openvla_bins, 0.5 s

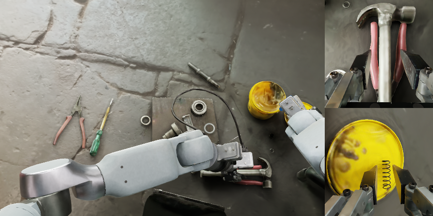R 476 27 1245, 36 -9 93, 72 -61 -34, 22. L 247 190 1149, 58 29 77, 3 93 -37, 39. Camera 1187, 0 -37 -93

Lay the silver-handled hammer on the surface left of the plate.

128 128 128 128 128 128 57 137 132 140 129 128 129 99
